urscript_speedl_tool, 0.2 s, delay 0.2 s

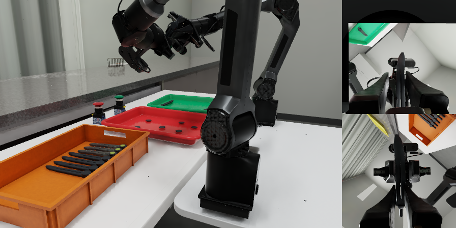R 2 -19 838, -59 12 -80, 64 67 -38, 12. L -22 14 839, 32 22 92, -65 -66 38, 31. Camera 293, 0 27 96, 100 0 0

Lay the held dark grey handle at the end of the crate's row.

speedl(in_tool([0.002, -0.001, 0.000, 0.00, 0.00, 0.02]), a=5) # right
rq_move(244) # right
speedl(in_tool([0.001, -0.001, -0.002, 0.00, -0.01, 0.02]), a=5) # left
rq_move(241) # left
